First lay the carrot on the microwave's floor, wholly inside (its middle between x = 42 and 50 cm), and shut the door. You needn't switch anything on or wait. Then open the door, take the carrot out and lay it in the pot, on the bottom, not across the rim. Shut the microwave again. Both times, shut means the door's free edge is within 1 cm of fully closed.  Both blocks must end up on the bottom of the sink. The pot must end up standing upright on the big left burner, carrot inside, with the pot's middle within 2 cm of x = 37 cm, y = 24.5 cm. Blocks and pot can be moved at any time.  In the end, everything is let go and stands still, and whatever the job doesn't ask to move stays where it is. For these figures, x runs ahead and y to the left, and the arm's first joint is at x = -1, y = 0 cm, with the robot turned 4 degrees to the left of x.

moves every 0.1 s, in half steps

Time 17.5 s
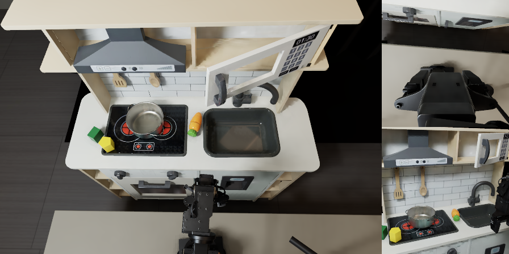C563 R501658273505600507400505494052

R482504523503492501500
R465504545505486502500
R452508555505478502500
R448510557506478504500
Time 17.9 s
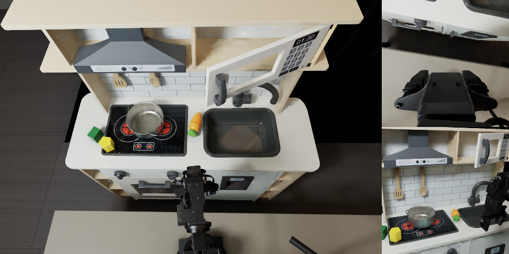C563 R494659281503599513402505483052

R445510554504478505500
R444510552504478505500
R443512550504480505500
R442512548504482505500
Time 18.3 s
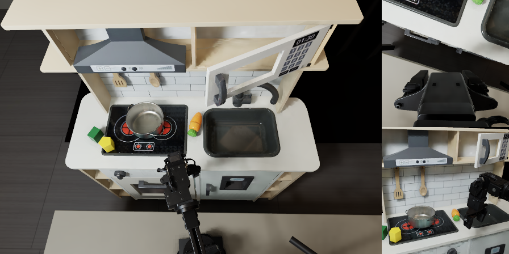C563 R484661291499598518405505468052

R440510547504482505500
R436512544502482506500
R435514541502484506500
R434514539503484507500
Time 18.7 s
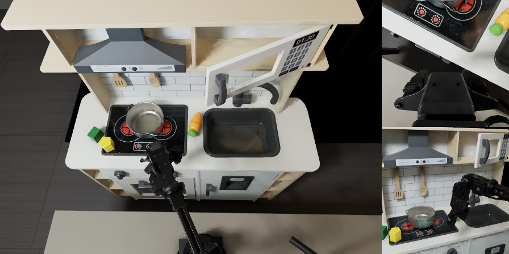C563 R472662300493597522410504456052

R433514537503484507500
R433512537504486505500
R432514533504486505500
R432516533502486506500
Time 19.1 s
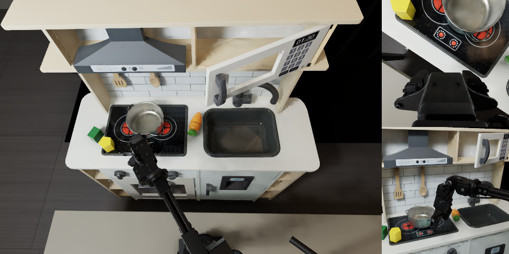C563 R459664307487596526416503445052

R431516532503486507500
R430518530503484507500
R432520529502484506500
R430518530503486507500
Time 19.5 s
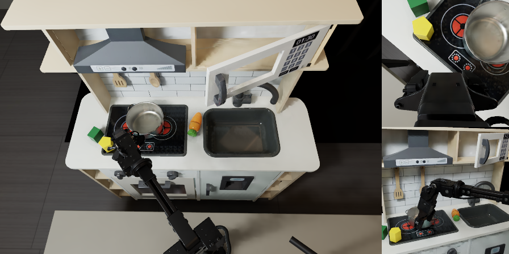C563 R445666313479594528423502436052

R431518527503486507500
R440520523502488506500
R457514516500494504500
R465512515500494504500
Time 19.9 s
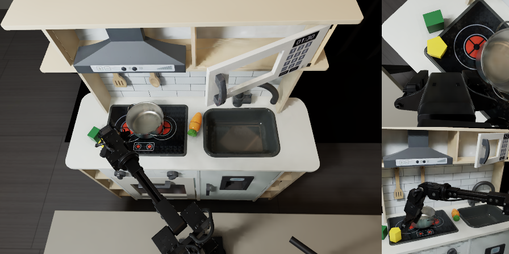C563 R435669317474592529429502430052

R468510516500494504500
R471512513500496504500
R474508511
R480506509499498503500
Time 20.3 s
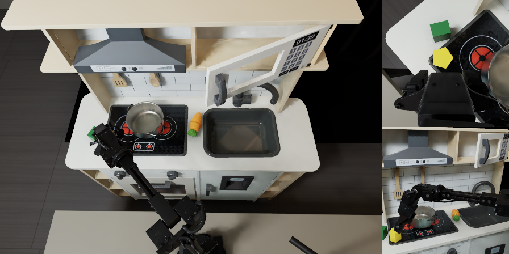C563 R430670319471591529432502427052

R482504508
R484506509500500504500
R484506509
R483506507499498503500
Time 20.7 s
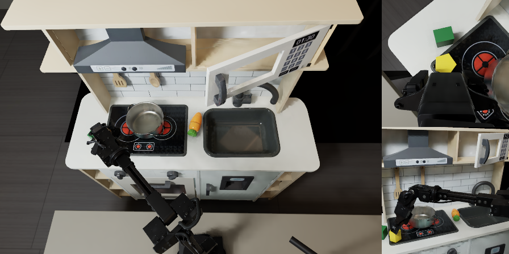C563 R427670320470591530433502426052

R488504507
R493504505
R497502503
R499502503
hold
R497502503
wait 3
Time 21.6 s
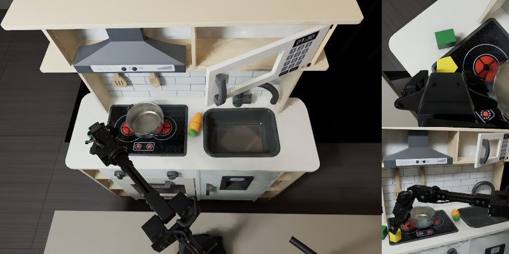C563 R426671321469591529434502425052

hold
hold
hold
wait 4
R499518507
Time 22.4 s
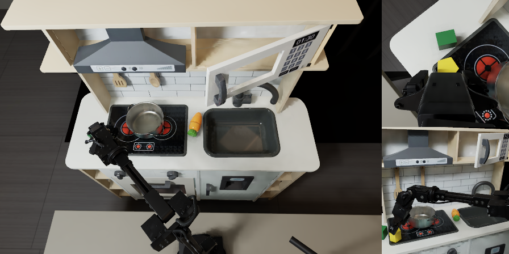C563 R425671321468590529434501425052

R498532510
R498536510497502499500
R500532504
R500524504
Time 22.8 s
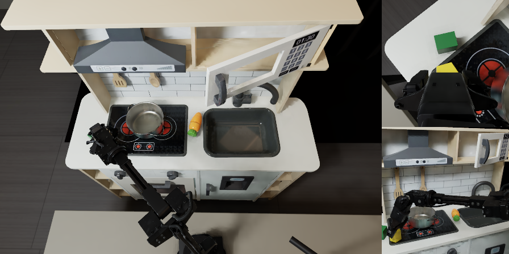C563 R423676323468590530433501425052

R499522503
R499522503
R499520503
R499518503
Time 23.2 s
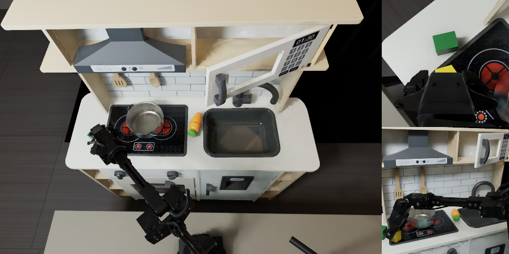C563 R422679324468590530433501425052

R499520503
R500516500
R502510499499500498460
R504506498499500498460
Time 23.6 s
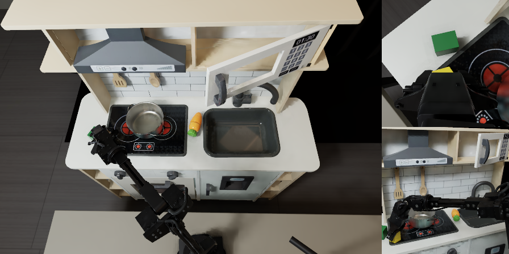C563 R422681324468590530433500426038

R503504497499500498462
R504504498499500498462
R504504498499500498462
R504504498
R504504498
R504504498
R504504498
R504504498
R504506498
R504504498
R501504497
R504504498
R504504498
R504504498
R504504498
R503504497
R508474499500502500490
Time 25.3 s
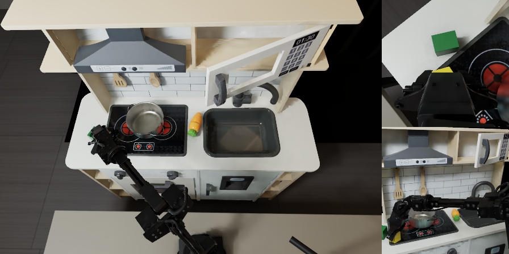C563 R422680324468590529433500426038

R514446503503504501490
R544432501502510499490
R566428502503516501490
R577434502505518502490
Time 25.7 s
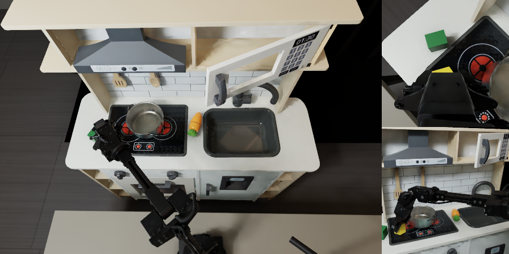C563 R429671324469590531429500430038

R579448501505518502490
R580464499503518501490
R579466501503518501490
R581470501503518501490
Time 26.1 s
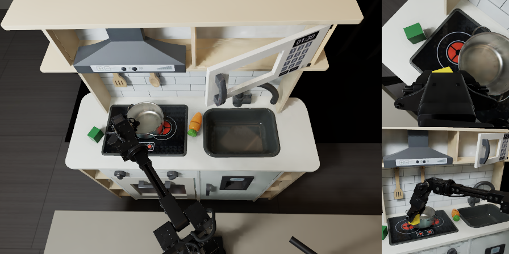C563 R443665325472589535421500439038

R580474499503518501490
R582480500502520499490
R582486500502518499490
R582492500502518499490
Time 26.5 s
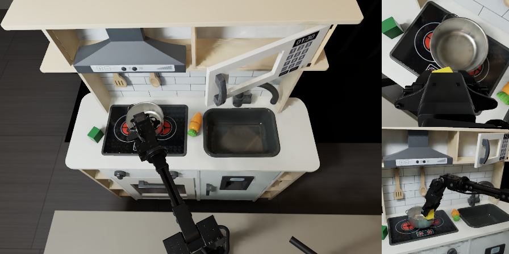C563 R458664326477589539414501449038

R581494501503520501490
R581498502503520501490
R580502503502522499490
R580506505502522499490
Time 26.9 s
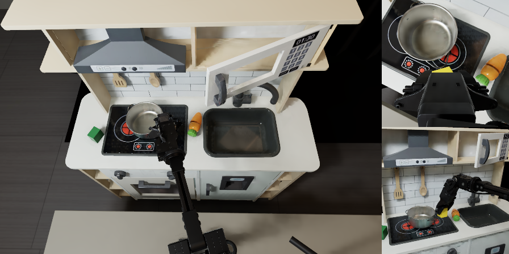C563 R472665327483590541408500460038

R580508503502520499490
R580510503500520500490
R578510504500522500490
R578512504500522500490
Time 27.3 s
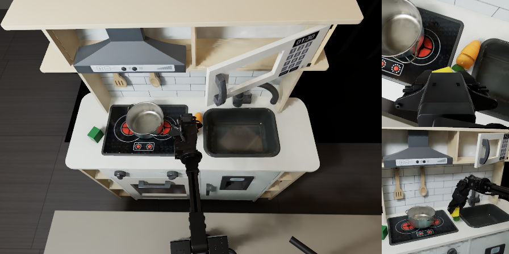C563 R487668328488590542404500472038

R580518503499520498490
R578524504497520499490
R575528503494522501490
R576524505496522502490
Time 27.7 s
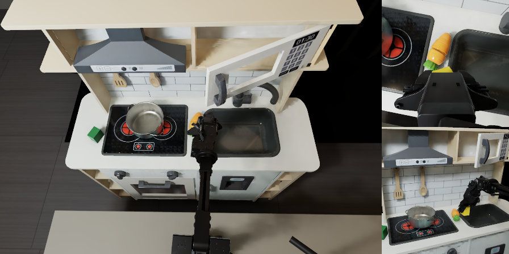C563 R501671329494590544401501485038

R578528504498520501490
R580524503497520499490
R578522504497522499490
R577520507500522500490
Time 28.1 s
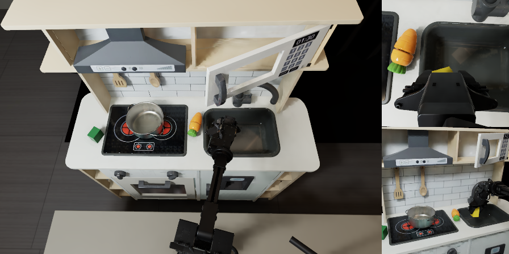C563 R515676331500590543400501498038

R579518508500520500490
R577522507500520500490
R575528503500520500490
R567540504498516501490
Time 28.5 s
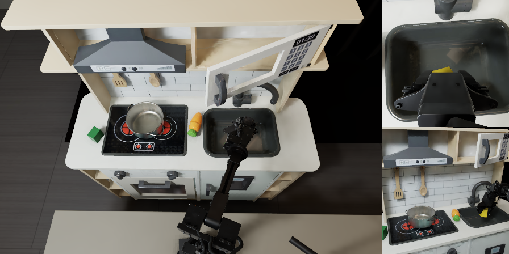C563 R529681333505590543401501511038

R559546505498514501490
R537534500498510501490
R523532499498506501490
R518534501
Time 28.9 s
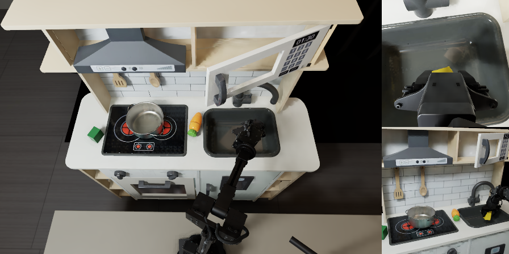C563 R536687334508590543401501516038

R516540497496504502490
R516532496
R510522493
R506518493
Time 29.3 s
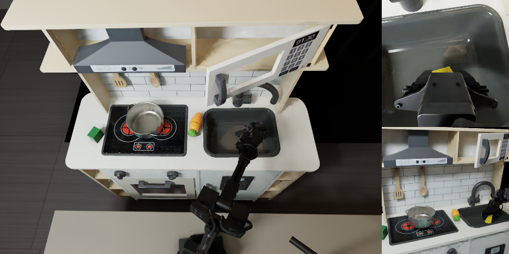C563 R538692335508590542401501517038

R505518496
R505518496
R505518496
R505518496
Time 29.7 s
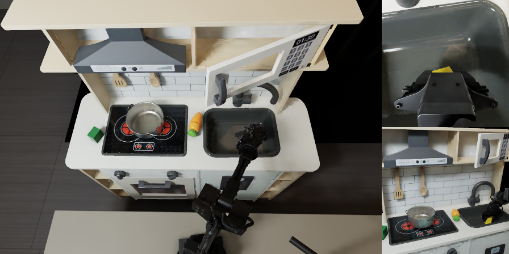C563 R538695335508590543401501517038

R505518496
R505512496
R504506494498502501514
R502504495498500501514
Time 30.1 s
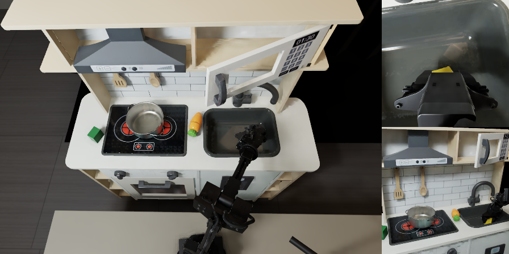C563 R539697335508590542401501517044

R502502495498500501511
R502502495
R502502495
R502502495
R500502496
R502504495
R502502495
R502504495
R502502495
R500502496
R500504496
R502504495
R500502496
R501504493
R501502493
R500502496
R500502496
R502500495
R503500497
R500502496
R502502495
R501464482499500498500
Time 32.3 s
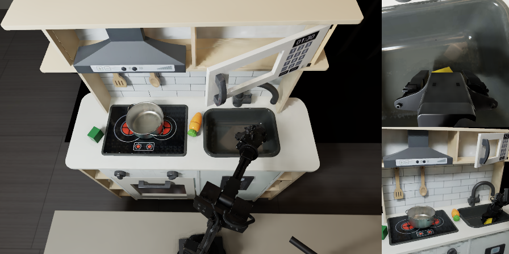C563 R539697335507591541401500517050

R498428470
R487420469500498496500
R477420471501496493500
R454440478500490496485
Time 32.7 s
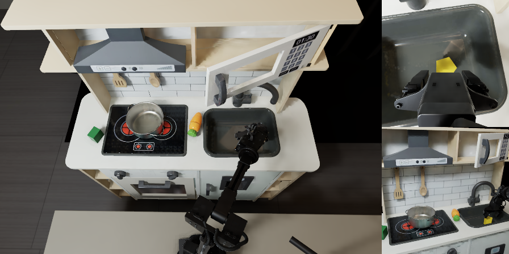C563 R536685330508591541401501516047

R435460484499486498485
R424470491497484499492
R424474491497482499500
R424476491497482499500
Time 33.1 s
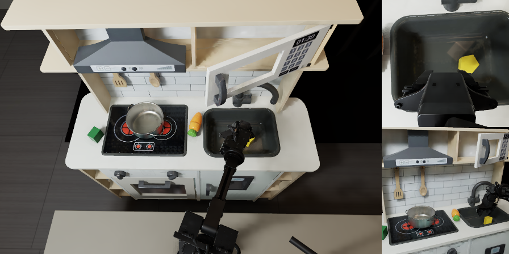C563 R523679329504591541400501507036

R424476491497482499500
R425472493497484499500
R423472493497482497500
R425470497498480496500
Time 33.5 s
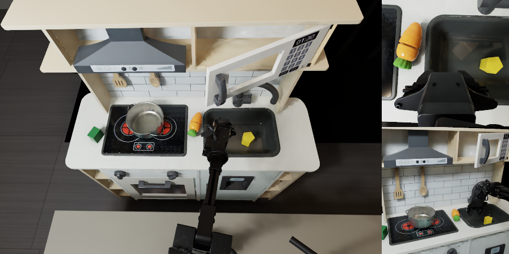C563 R508676328499592539400501497036

R426472499498482496500
R426474501497482497500
R424478500495480498500
R425484502495482498500
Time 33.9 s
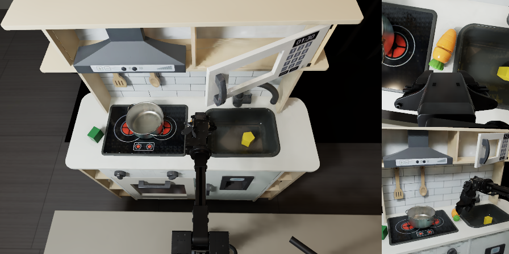C563 R494671329496593537401501486036

R425490503492480497500
R425490502491480495500
R425492503491482495500
R423494502492480497500
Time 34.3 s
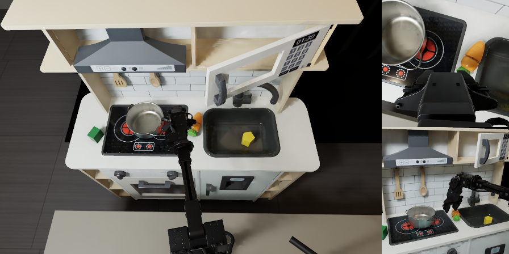C563 R479667330492594534403501474036

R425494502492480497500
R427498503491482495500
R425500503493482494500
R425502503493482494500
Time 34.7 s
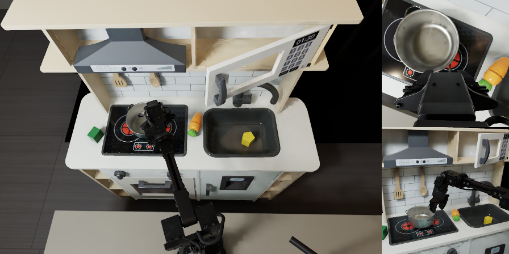C563 R465665332489595530407501463036

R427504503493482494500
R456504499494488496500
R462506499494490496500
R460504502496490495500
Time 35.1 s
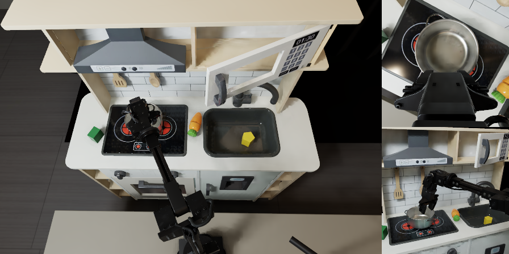C563 R455665333488595527410501456036

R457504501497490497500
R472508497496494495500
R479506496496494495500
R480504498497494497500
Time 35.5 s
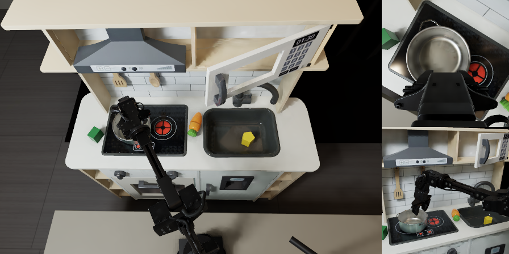C563 R449665334487596526413501451036

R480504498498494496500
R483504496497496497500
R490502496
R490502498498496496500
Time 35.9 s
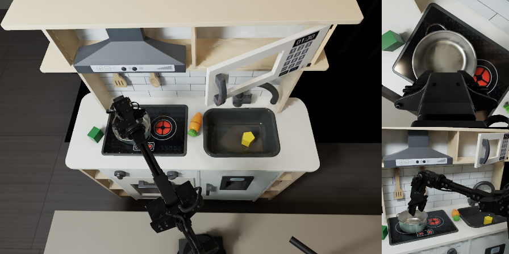C563 R446666334487596525414501449036

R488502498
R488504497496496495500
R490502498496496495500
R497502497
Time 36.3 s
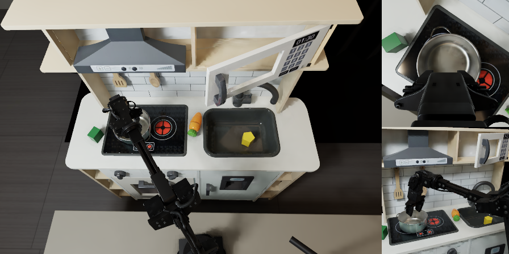C563 R443666334487596524415501448036

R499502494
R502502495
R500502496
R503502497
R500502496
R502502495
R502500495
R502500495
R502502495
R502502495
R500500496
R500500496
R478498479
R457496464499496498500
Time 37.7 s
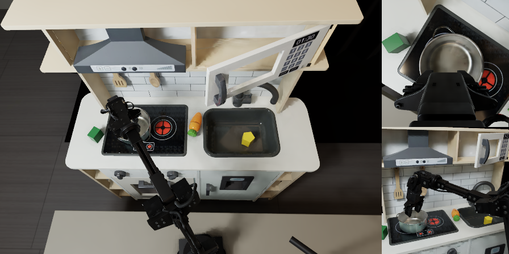C563 R441666333487596523415501448036

R448506465501492497500
R450516475501492497500
R471530488500494496500
R487540499
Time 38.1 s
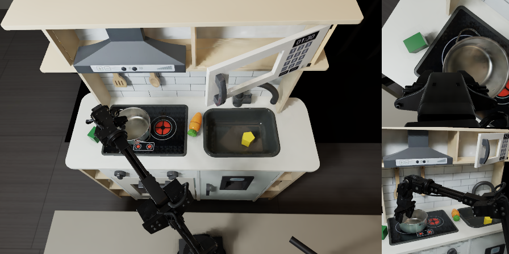C563 R432669329485596523417501444036

R496536502
R501530502
R500524500
R499516498
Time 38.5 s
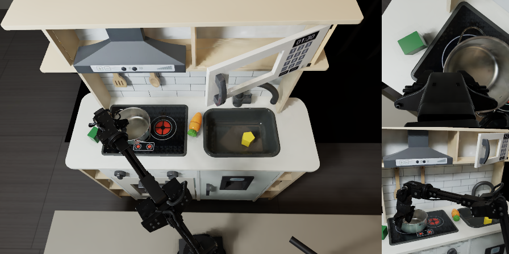C563 R432674330486596523417501444036

R500514500
R500516500
R500520500
R500520500
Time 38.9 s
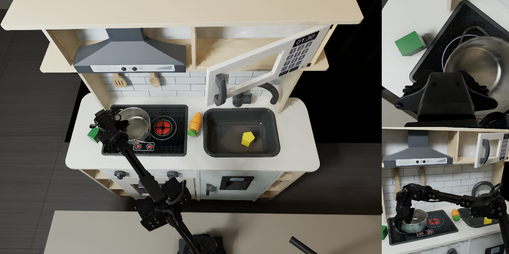C563 R431676330486596523417501444036

R500518500
R500510500498500496464
R502506499498500496464
R503504497498500496478
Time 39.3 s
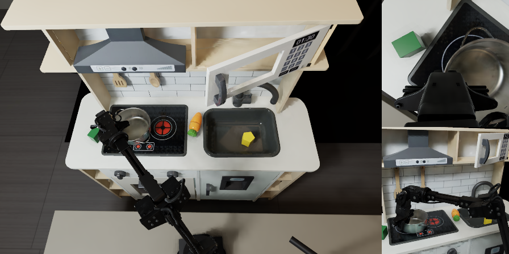C563 R431678331486596523417501444008

R503506497499500498492
R503502497499500498492
R503500497499500498492
R503502497
R502502495
R503502497
R503502497
R503502497
R503502497
R503502497
hold
R503502497
R503502497
R502502495
R503502497
hold
R500472500
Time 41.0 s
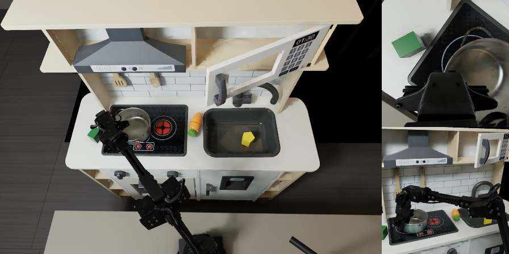C563 R431678330487597522417502444008

R496442502
R485450511
R479472518
R483508512
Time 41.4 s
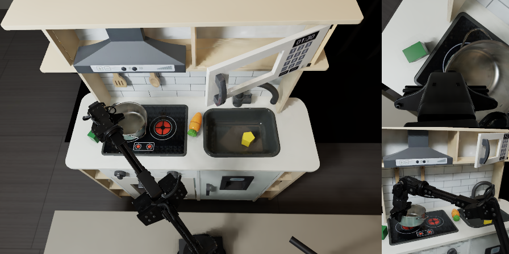C563 R429671333487597522417501444007

R489526505
R494524501
R494516502
R496514502
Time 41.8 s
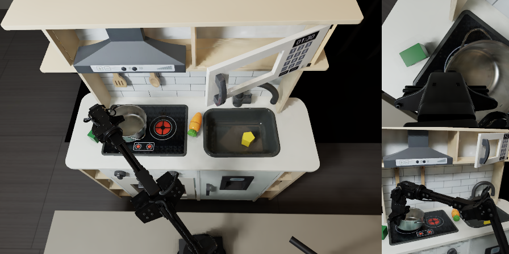C563 R428675333487597522417501444007

R496512502
R497510499
R497512499
R497516499
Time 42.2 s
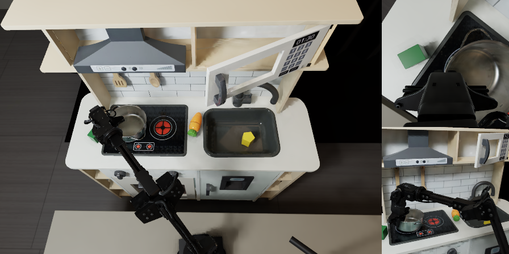C563 R428676334487596524417503444007

R499512498499500498521
R499508498497500499521
R500508500497500499515
hold
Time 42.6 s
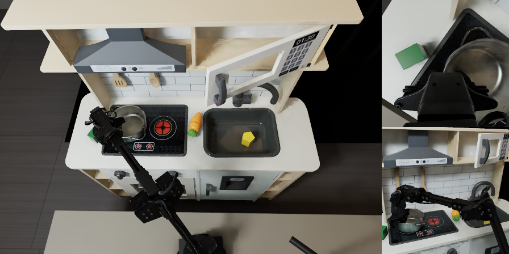C563 R428678334488597523417503444027

hold
hold
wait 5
R503458492503500503500
R507416486504500505500
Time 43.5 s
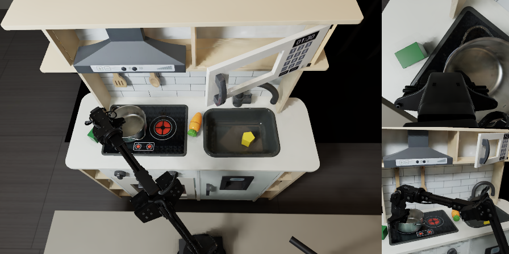C563 R428677333489597521417503444027

R497412484505486507524
R483422481507472510524
R474460485503464507514
R468490492502462504500
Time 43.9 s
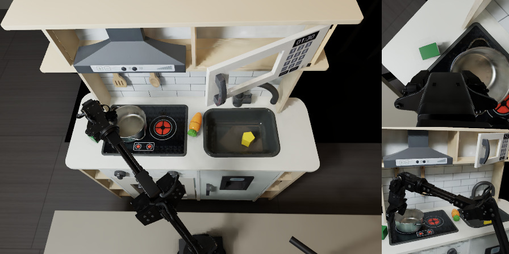C563 R425665330479596521429500429051

R462506497503462501500
R462516499503466501500
R471520497498476501500
R480516500500486500500
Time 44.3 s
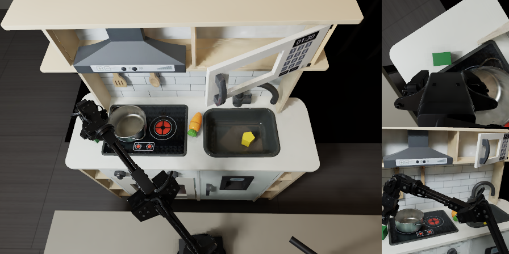C563 R419667330474595517445500416051

R484514503503490501500
R486514502501490502500
R486512502501490502500
R488506503503494501500
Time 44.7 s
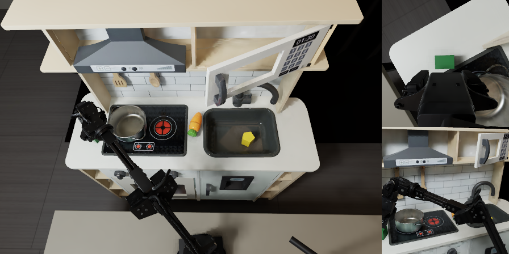C563 R417670330474595515450500413051

R490506502
R488510503503494501500
R487510501503492501500
R490508502
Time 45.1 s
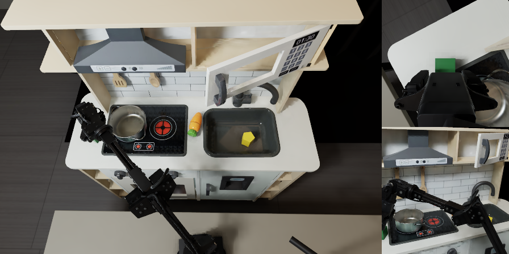C563 R416672331474595515452500412051

R494502501
R494500501
R496498500
R496498500
R496496502
R496498500
R496498500
R496498500
R496496500
hold
R494518501
R491534504
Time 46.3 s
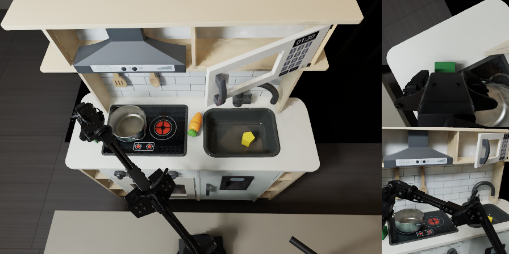C563 R414673332472595516453501412051

R490536502497498499500
R492530501
R492526501
R494520501
